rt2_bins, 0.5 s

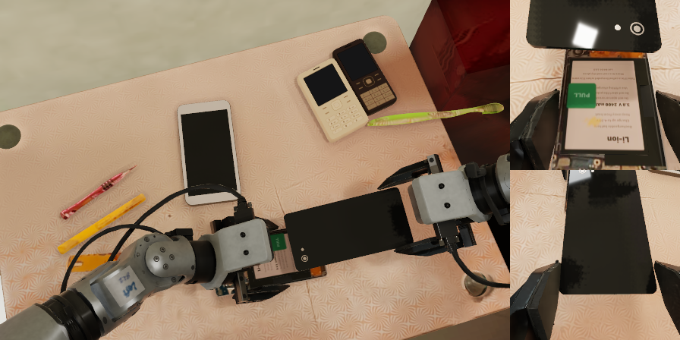R 230 -209 72, 8 71 -70, 99 1 11, 70. L 226 -65 9, -2 -82 -57, -100 3 0, 71. Camera 98 -10 735, 32 -7 -94, -22 -98 0

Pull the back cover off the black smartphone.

0 134 140 150 127 58 151 161 130 119 141 114 126 127 0
